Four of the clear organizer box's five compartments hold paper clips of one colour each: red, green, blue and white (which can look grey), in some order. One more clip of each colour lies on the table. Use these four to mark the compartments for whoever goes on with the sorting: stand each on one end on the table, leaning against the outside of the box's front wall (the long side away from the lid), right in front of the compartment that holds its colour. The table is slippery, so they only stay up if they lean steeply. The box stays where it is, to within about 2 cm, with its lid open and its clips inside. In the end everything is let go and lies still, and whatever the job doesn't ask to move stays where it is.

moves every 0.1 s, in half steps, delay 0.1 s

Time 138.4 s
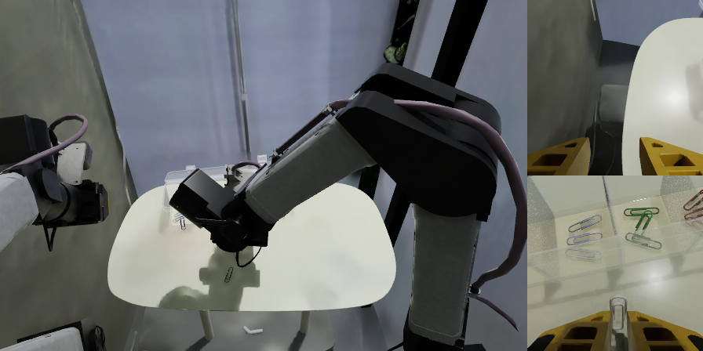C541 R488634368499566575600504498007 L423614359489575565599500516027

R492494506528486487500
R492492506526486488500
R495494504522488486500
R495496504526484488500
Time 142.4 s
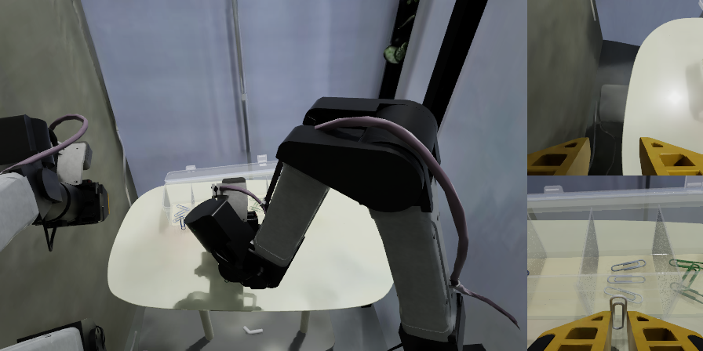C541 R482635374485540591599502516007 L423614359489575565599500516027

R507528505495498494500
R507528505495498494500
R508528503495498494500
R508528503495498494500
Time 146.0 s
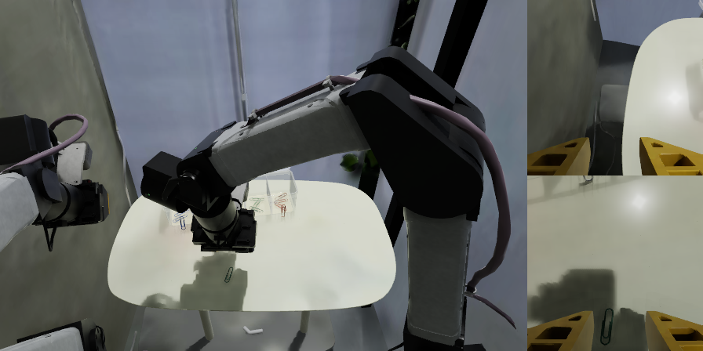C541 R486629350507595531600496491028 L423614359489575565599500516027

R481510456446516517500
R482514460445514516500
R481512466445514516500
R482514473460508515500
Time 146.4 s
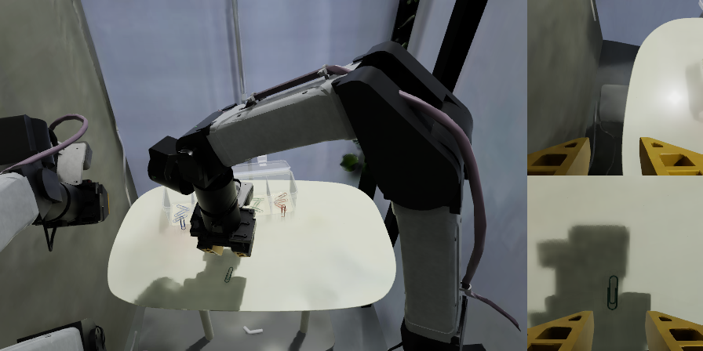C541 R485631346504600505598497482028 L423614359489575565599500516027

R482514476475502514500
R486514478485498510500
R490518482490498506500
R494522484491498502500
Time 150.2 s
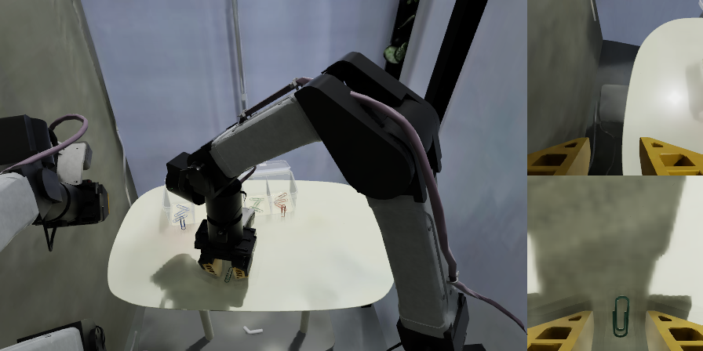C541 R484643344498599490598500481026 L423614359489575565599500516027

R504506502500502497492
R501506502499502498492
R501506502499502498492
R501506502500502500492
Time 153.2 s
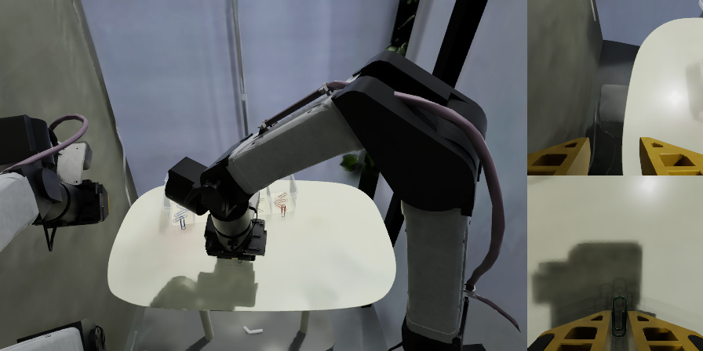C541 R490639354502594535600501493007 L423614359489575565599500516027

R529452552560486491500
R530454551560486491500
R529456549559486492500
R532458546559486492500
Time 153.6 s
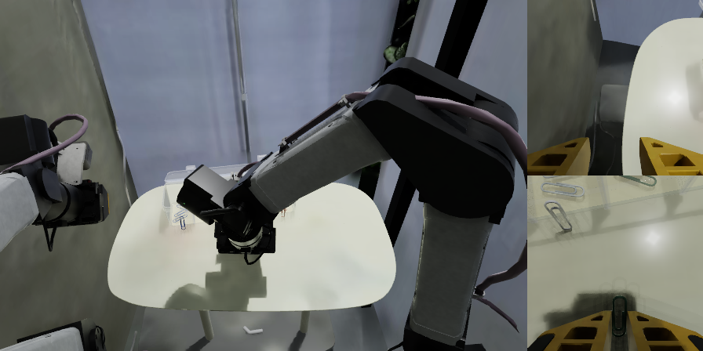C541 R493637362497580560600503500007 L423614359489575565599500516027

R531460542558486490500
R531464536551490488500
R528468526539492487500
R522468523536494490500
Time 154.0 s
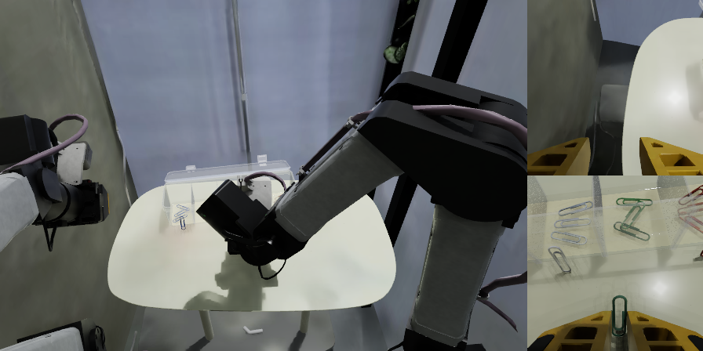C541 R494636367491563577600504509007 L423614359489575565599500516027

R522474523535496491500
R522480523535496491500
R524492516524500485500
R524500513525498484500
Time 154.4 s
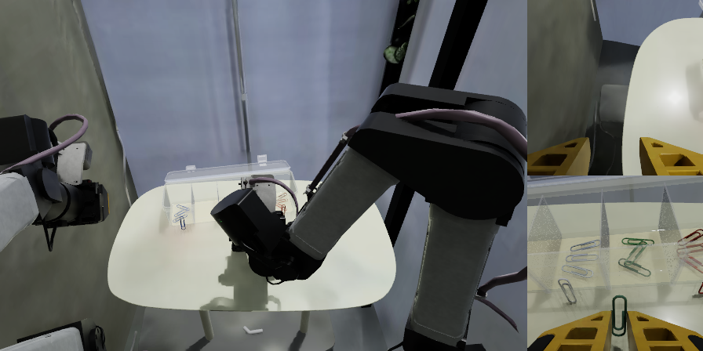C541 R495634370486548586599504514007 L423614359489575565599500516027

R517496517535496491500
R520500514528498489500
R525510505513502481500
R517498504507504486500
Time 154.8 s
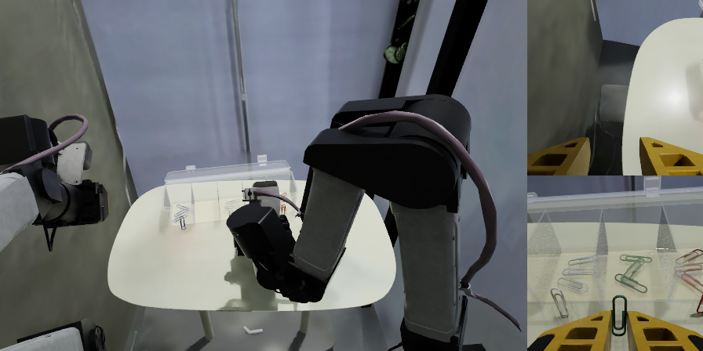C541 R496635371483536592598502518007 L423614359489575565599500516027

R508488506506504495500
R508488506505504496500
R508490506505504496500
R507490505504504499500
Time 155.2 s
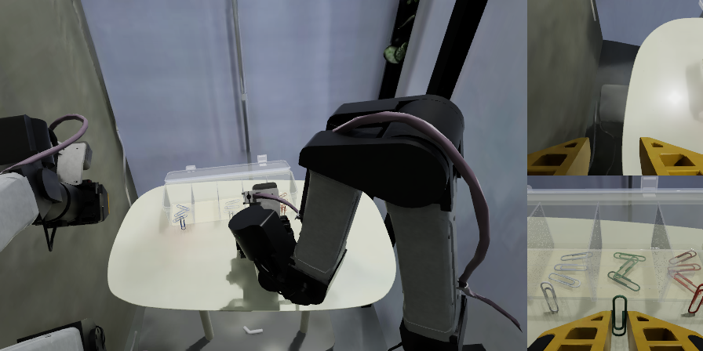C541 R497634372484535592598499518007 L423614359489575565599500516027

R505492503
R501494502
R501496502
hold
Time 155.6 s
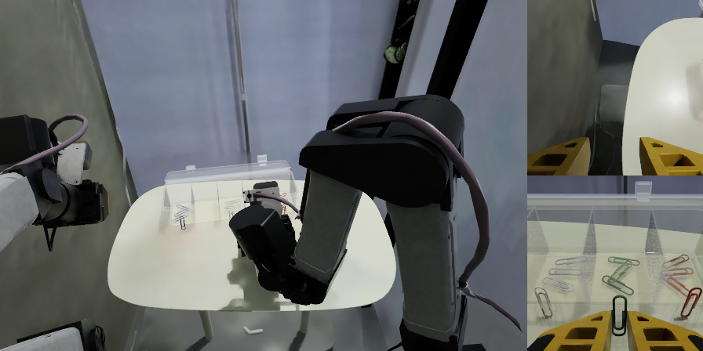C541 R498633372485534593599498516007 L423614359489575565599500516027

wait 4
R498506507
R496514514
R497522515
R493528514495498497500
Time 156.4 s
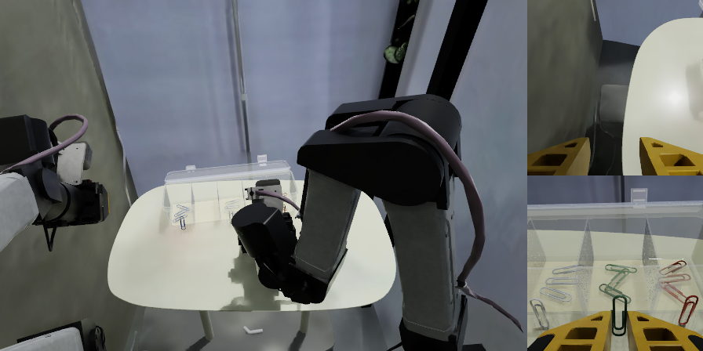C541 R499634374487533594599499514007 L423614359489575565599500516027

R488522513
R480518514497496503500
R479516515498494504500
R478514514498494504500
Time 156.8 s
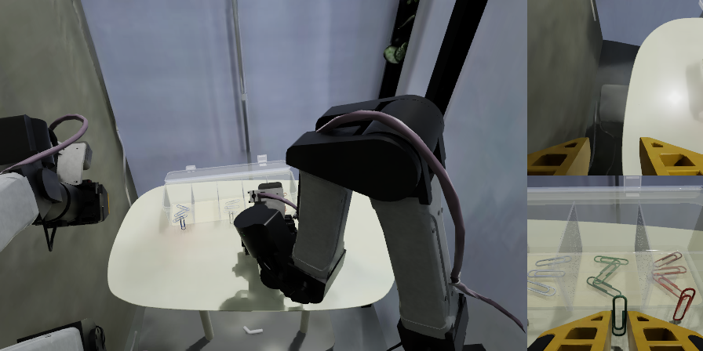C541 R499637375488534593599499514007 L423614359489575565599500516027

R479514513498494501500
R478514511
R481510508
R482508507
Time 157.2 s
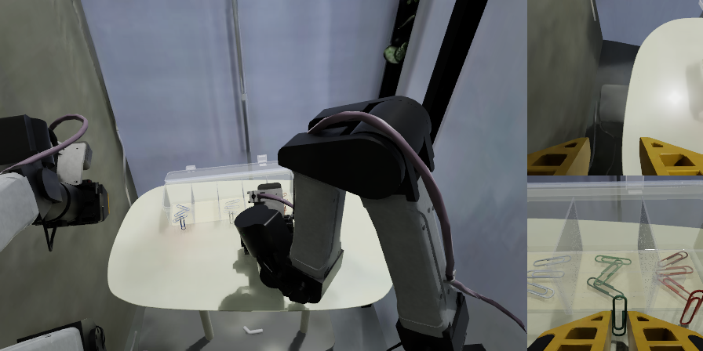C541 R499638376487534593599499514007 L423614359489575565599500516027

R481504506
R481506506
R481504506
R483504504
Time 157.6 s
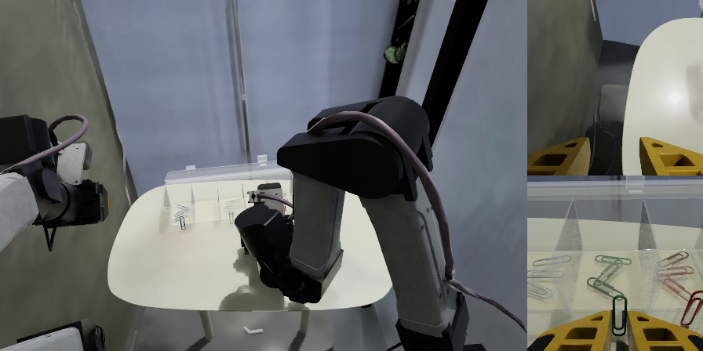C541 R498638377487534593599499515007 L423614359489575565599500516027

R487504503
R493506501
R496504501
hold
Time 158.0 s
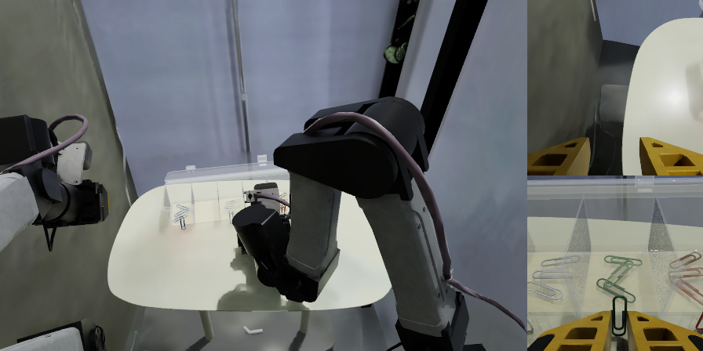C541 R497639377485534593599499516007 L423614359489575565599500516027

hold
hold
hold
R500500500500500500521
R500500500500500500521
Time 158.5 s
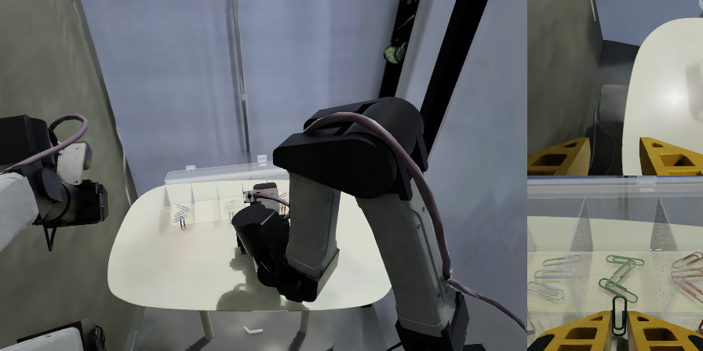C541 R497639377485534593599499517016 L423614359489575565599500516027

R500500500500500500512
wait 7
R502492487
R503484476
R507462459
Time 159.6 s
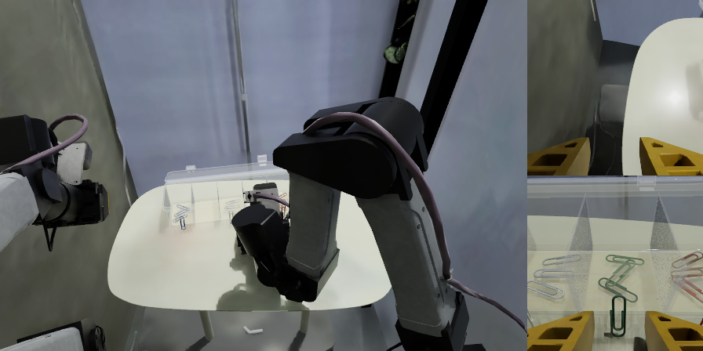C541 R497639377485536592599498517027 L423614359489575565599500516027

R511438448
R511416446505504509500
R514410449505506509500
R515434466505508509500
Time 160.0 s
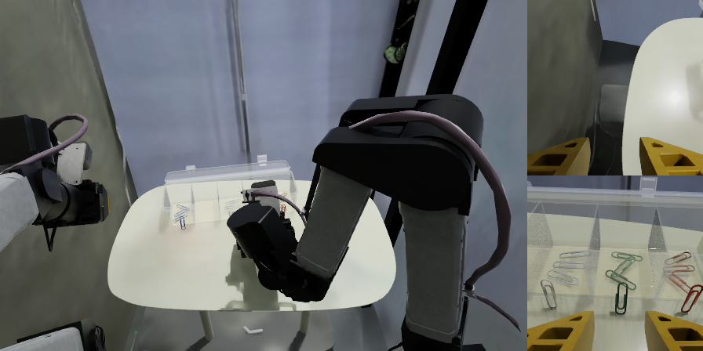C541 R497630369484538591598495519027 L423614359489575565599500516027

R513460481506508510500
R517490489504506505500
R514498488
R514500488
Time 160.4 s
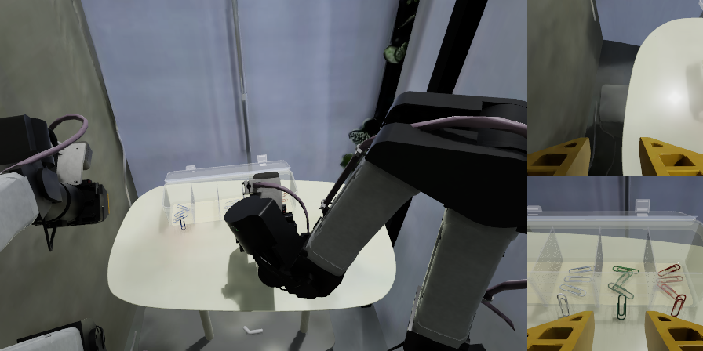C541 R497625368484535592599499517027 L423614359489575565599500516027

R511498488
R509494492
R505492496
R503496497
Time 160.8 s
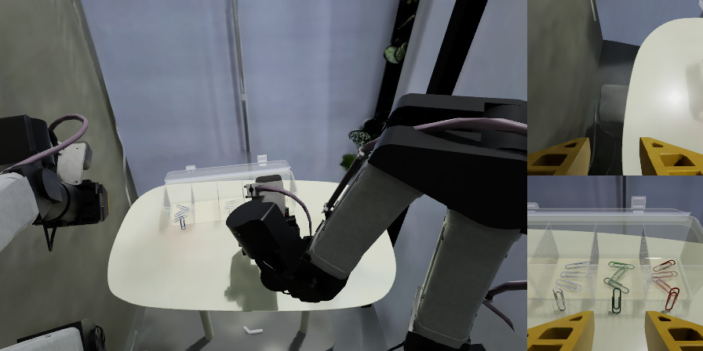C541 R499625367485534593599499516027 L423614359489575565599500516027

hold
hold
hold
hold
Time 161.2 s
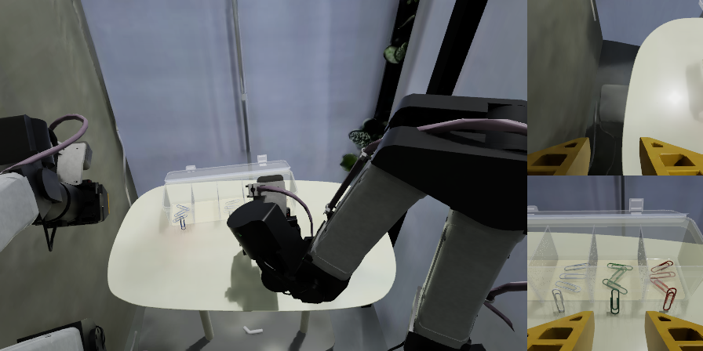C541 R499625367485534593599499516027 L423614359489575565599500516027

hold
hold
hold
hold
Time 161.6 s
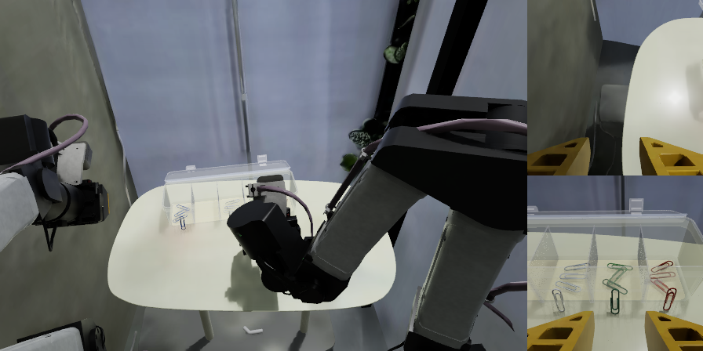C541 R499625367485534593599499516027 L423614359489575565599500516027

hold
hold
hold
hold
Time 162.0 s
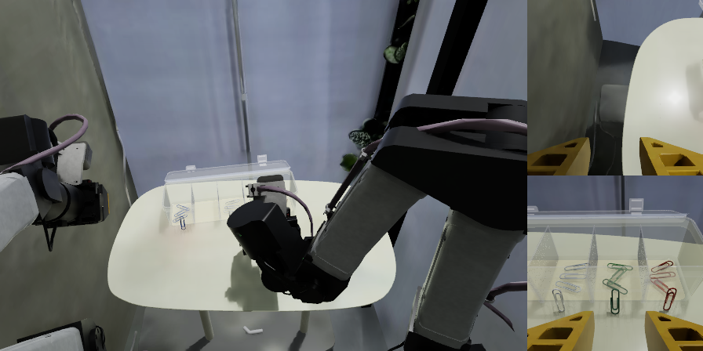C541 R499625367485534593599499516027 L423614359489575565599500516027

hold
hold
hold
hold
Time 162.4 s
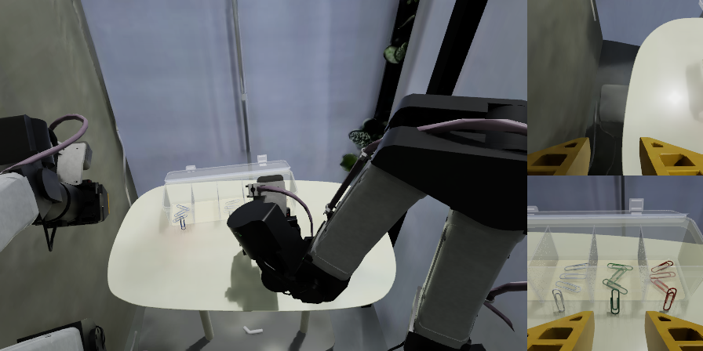C541 R499625367485534593599499516027 L423614359489575565599500516027

done
